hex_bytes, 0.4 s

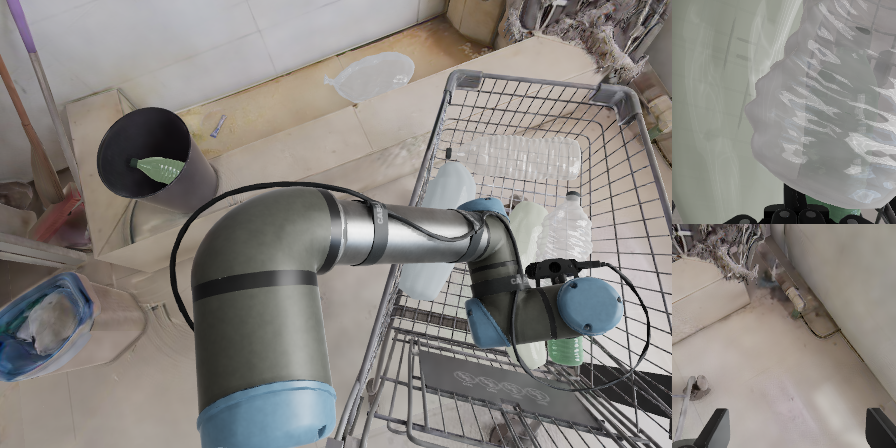R 800 516 201, 11 88 46, 98 -1 -21, 88. L 330 874 26, 19 98 -1, 98 -19 6, 0. Camera 1360, -11 96 26, 99 11 0

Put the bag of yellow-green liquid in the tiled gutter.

8008008008008008000009948BA82A7E78077E5FEE
